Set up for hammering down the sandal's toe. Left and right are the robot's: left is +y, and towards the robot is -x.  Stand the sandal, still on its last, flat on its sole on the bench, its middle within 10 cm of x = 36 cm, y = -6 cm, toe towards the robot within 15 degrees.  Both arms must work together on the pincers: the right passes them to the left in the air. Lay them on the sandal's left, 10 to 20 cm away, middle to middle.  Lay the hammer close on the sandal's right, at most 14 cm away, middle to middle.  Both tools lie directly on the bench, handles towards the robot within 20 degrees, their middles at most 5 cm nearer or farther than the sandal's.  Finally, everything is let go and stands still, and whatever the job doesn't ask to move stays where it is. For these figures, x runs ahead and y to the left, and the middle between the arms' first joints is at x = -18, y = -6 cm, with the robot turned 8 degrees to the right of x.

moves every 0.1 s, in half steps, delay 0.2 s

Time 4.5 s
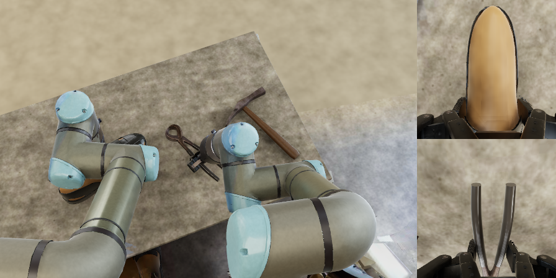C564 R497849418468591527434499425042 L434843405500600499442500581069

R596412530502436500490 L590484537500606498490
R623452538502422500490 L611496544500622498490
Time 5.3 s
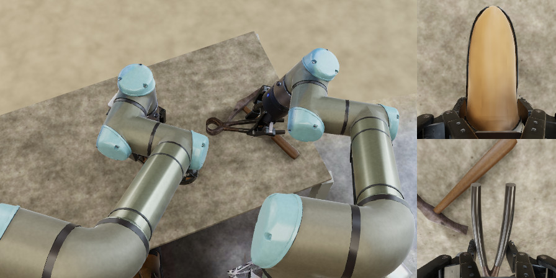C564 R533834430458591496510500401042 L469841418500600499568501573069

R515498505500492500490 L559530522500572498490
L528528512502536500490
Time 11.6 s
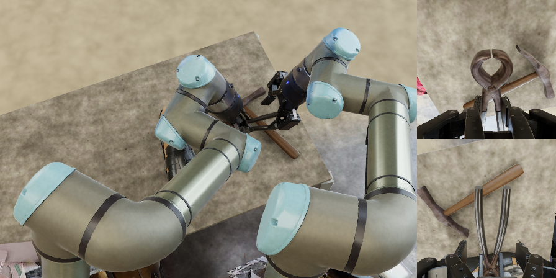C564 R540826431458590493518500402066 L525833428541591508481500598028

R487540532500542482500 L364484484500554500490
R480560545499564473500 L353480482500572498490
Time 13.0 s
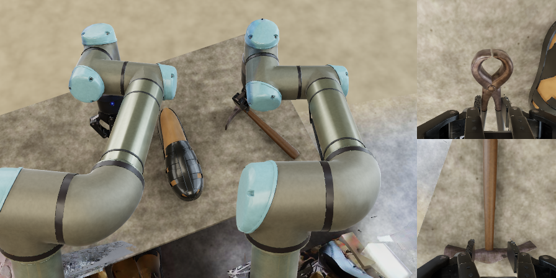C564 R532847452499600500427500432046 L447846418509590458598500520028

R500504498 L498530500
L498514500
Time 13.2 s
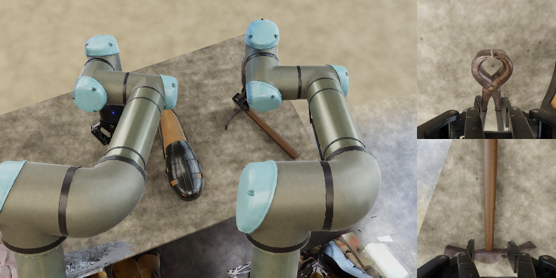C564 R532847451500600500427500432046 L446854418508591458598500518028

hold
hold
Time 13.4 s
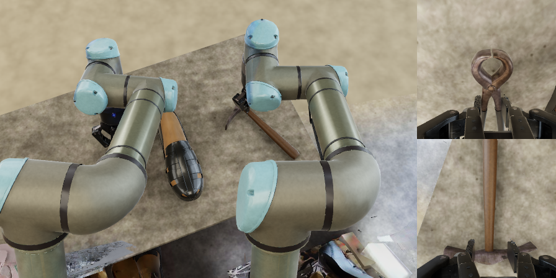C564 R532848451500600500427500432046 L446855417508590458598500518028

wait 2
R500514500 L498506500
R500530500 L498512500
R500564502 L500524502502502500490
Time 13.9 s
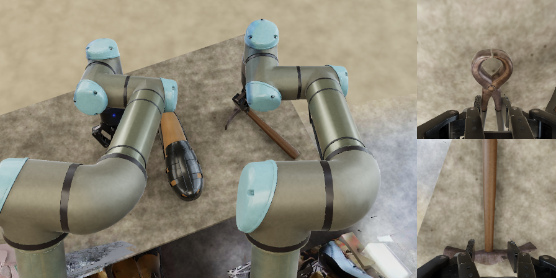C564 R532849451500600500427499432046 L446855418508590458598500518028

R497586504 L500534500
R497574504 L500530500
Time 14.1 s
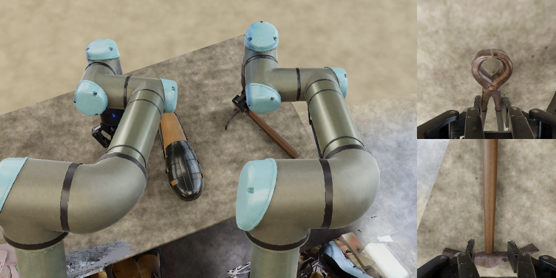C564 R532852451500600500427500432046 L446857418508591459598500518028

R498546502 L500520498
R500518500 L500508500500502500524
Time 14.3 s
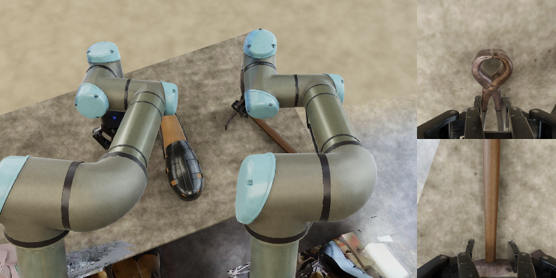C564 R531861452500600500427499432046 L446860418508591459598500518028

R500510498 L500504498500502500524
R500502500500500500460 L500502498500500502524
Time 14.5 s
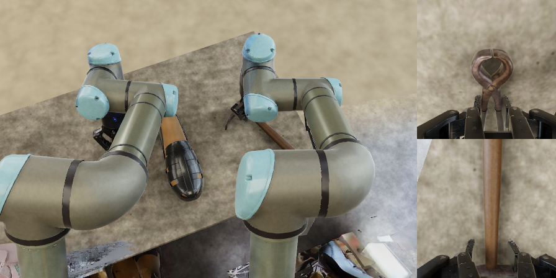C564 R531863452500600500427499432046 L446861418508591459598500517032

R500502500500500500460 L500500498500500502516
R502500500500500500460
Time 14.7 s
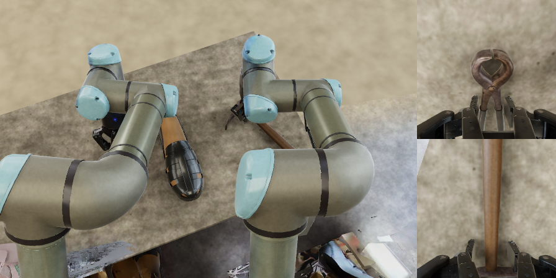C564 R531863452500600500427499432044 L446861418507591459599500517048

R500500500500500500473
R500500500500500500482
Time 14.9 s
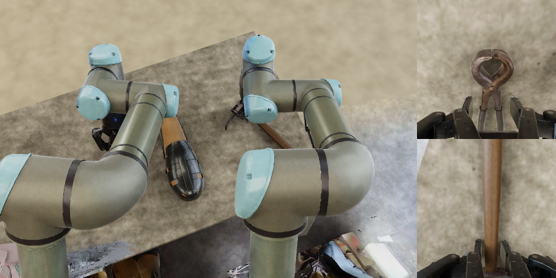C564 R531863452500600499427499432018 L446861418507591459599500517052

R500500500500500500482
R500482500500500500482 L500492502
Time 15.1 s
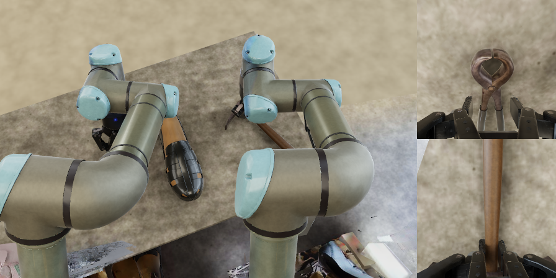C564 R531863452500600499427499432018 L446861418507591459599500517052

R498466500500502500490 L500484502
R477438493502520500490 L496448507
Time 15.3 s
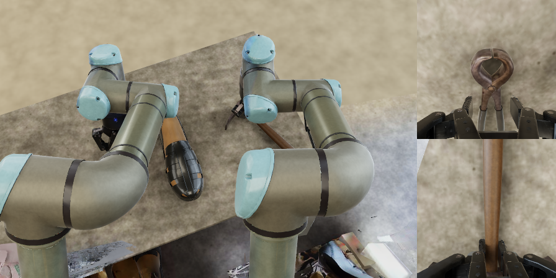C564 R531862451500600499427499432018 L446860418507591459599500517052

R458424487502540498490 L491414512
R432444476502572498490 L474378517502500498536
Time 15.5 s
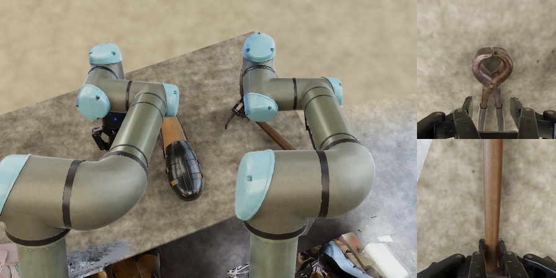C564 R531859451500600499425499434018 L446858418507591458599501517052

R421474469500592500490 L460364516502500498536
R410504463500594500490 L450378512500500500535
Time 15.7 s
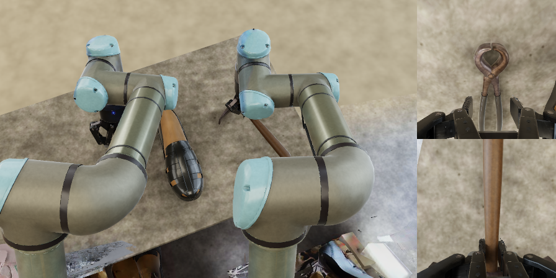C564 R525852449500600500414500449018 L444848419507591458599500517053

R409512465502582500490 L452402506500500500522
R426518470502552500490 L465446503500500500510
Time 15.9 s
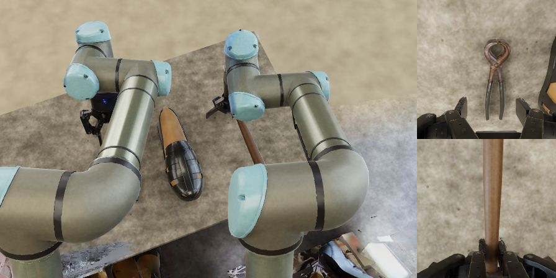C564 R515853445500600499401500485018 L439833420507591459599500517083

R445524478500530500490 L479472502
R473518490500508500490 L494494501
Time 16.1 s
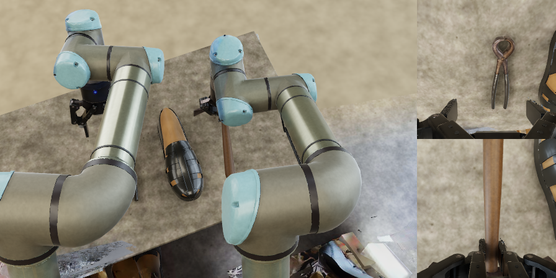C564 R509854443500600500400500500018 L436829420507591459599500517088

R487512495 L496498501
hold
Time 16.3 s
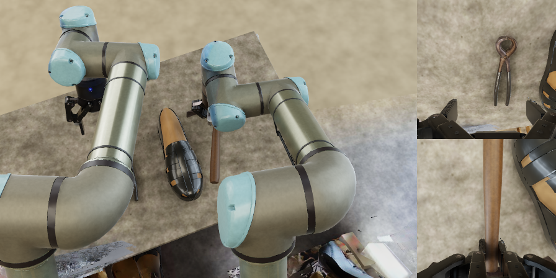C564 R506856441500600499400500504018 L435828420507591459599500517088

hold
hold
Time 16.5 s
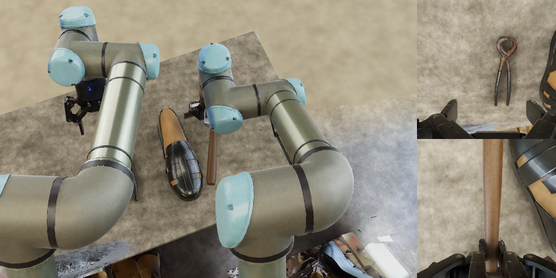C564 R506857441500600500400500504018 L435828420507591459599500517088

hold
R500506500
R500514500
R500528500
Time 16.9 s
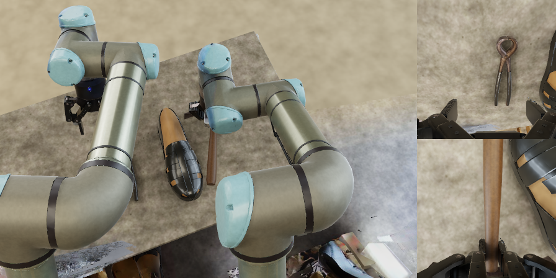C564 R506857441500600500400500504018 L435828420507591459599500517088

R500536498
R500530498
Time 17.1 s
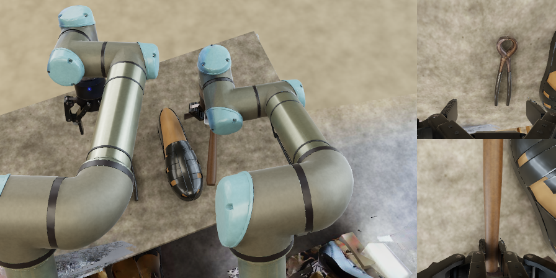C564 R506859441500600500400500504018 L435828420507591459599500517088

R500520498
R500508500498500500524
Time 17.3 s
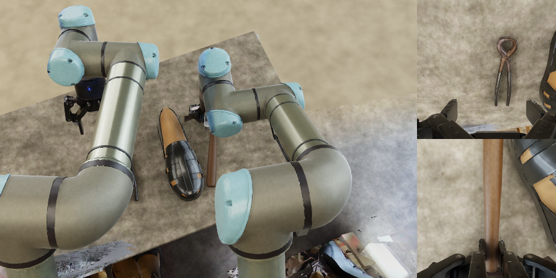C564 R506862441500600500400500504018 L435828421507591459599500517088

R500504500498500500524
R500500500500500500524
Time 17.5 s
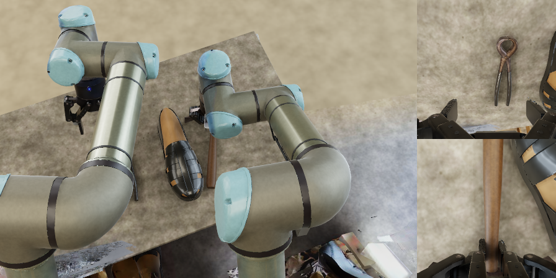C564 R506863441500600500400500504018 L435828421507591459599500517088

R500502500500500500514
hold
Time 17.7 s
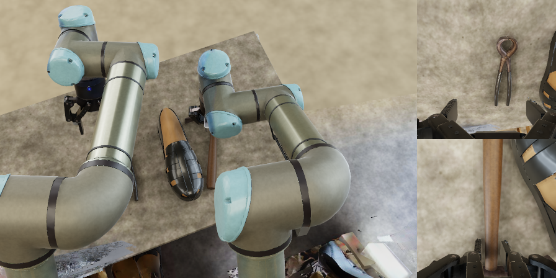C564 R506863441500600500400500504041 L435828421507591459599500517088

hold
hold
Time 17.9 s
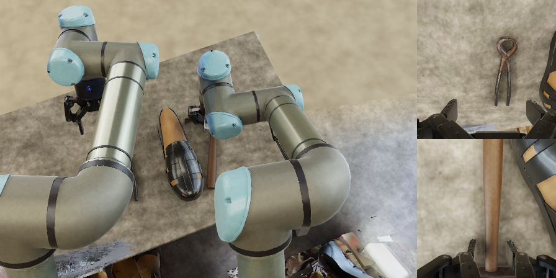C564 R506863441500600500400500504042 L435828421507591459599500517088

hold
R500494498
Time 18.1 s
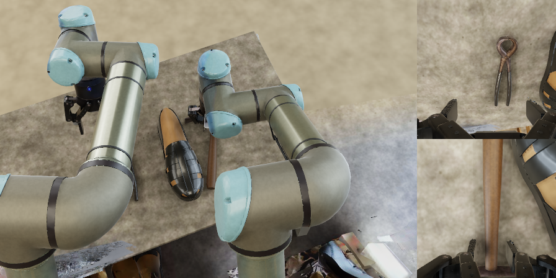C564 R506863441500600500400500504042 L435828421507591459599500517088

R500486498
R500448500
R502414502
R507374504502500500540
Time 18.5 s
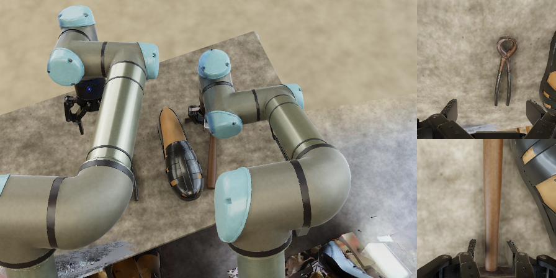C564 R506861441500600499400500504042 L435828421507591459599500517088

R513360505502500500540
R519370506502500500540
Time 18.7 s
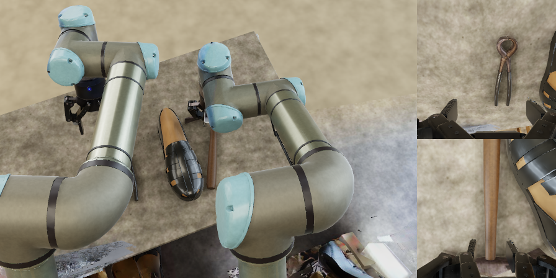C564 R506847441500600499400500504050 L435828421507591459599500517088

R519392506500500500531
R514438503500500500518
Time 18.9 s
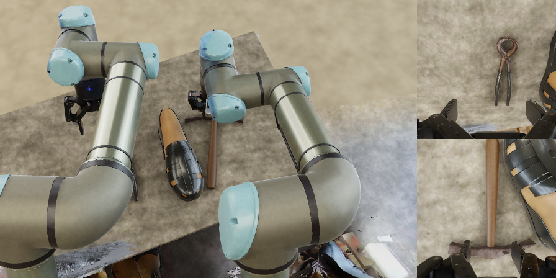C564 R508836441500600500400500504076 L435828421507591459599500517088

R507464504500500500505
R504490501
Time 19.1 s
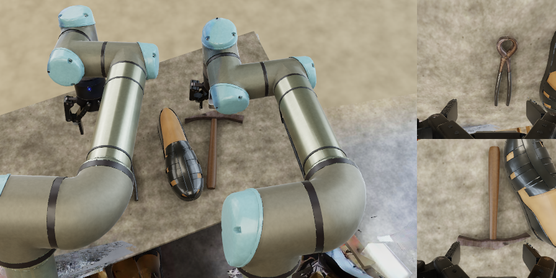C564 R509830442500600499400500504088 L435828421507591459599500517088

R504494501
R502496500
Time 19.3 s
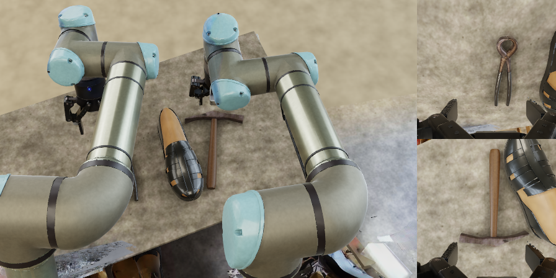C564 R509830442500600499400500504088 L435828421507591459599500517088

R502496502
R502496502
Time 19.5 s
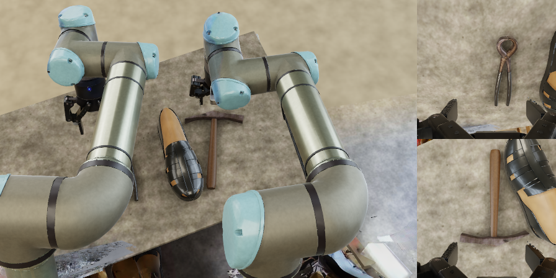C564 R509830442500600499400500504088 L435828421507591459599500517088

R502496502
hold
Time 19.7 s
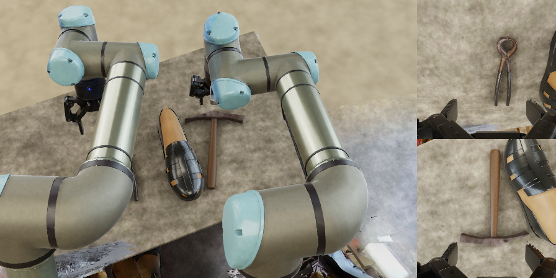C564 R509830442500600499400500504088 L435828421507591459599500517088

hold
hold
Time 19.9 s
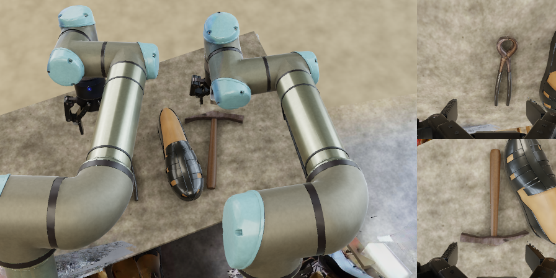C564 R509830442500600499400500504088 L435828421507591459599500517088

hold
hold
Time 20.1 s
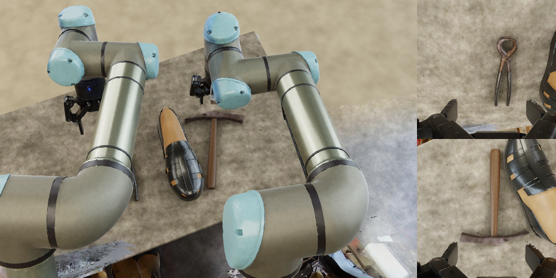C564 R509829442500600499400500504088 L435828421507591459599500517088

hold
hold
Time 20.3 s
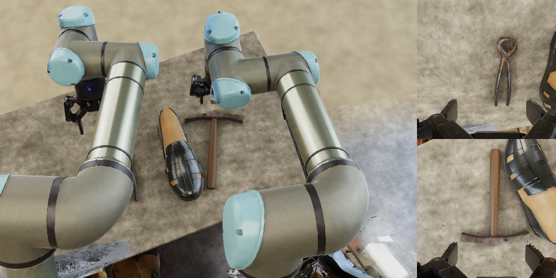C564 R509829442500600500400500504088 L435828421507591459599500517088

hold
hold
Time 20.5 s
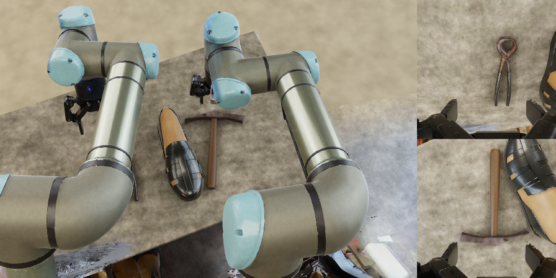C564 R509829442500600500400500504088 L435828421507591459599500517088

done
